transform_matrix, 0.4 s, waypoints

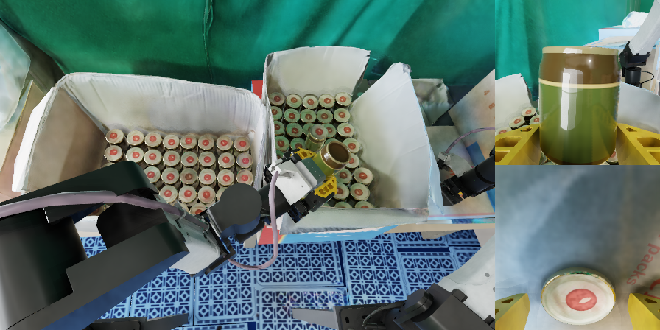R 305 -620 170, -3 1 -100, 35 -93 -2, 66. L 259 -147 461, 52 -85 5, -85 -52 -6, 48. Camera 53 5 888, 46 -5 -89, -5 -100 3
right matrix: 0.934 0.355 -0.029 0.305 0.355 -0.935 0.008 -0.620 -0.025 -0.018 -1.000 0.170; gripper: 0.066
left matrix: -0.079 -0.852 0.518 0.259 0.007 -0.520 -0.854 -0.147 0.997 -0.064 0.047 0.461; gripper: 0.048

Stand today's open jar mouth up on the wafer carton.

right matrix: 0.932 0.361 -0.019 0.314 0.361 -0.932 0.009 -0.630 -0.015 -0.015 -1.000 0.211
left matrix: -0.082 -0.852 0.517 0.258 0.008 -0.520 -0.854 -0.147 0.997 -0.066 0.050 0.462; gripper: 0.004
